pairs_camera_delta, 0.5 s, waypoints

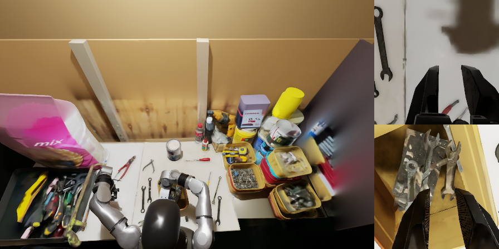R -114 397 910, -6 74 67, -99 -13 5, 23. L -408 397 863, 1 78 62, -99 10 -11, 21. Camera 1051, 2 -66 -75

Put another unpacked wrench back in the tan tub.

R: position x=-59 y=+52 z=-43 rotation rx=-14.4 ry=+14.0 rz=+25.3 grip=+1 | L: position x=+0 y=+0 z=+0 grip=-1
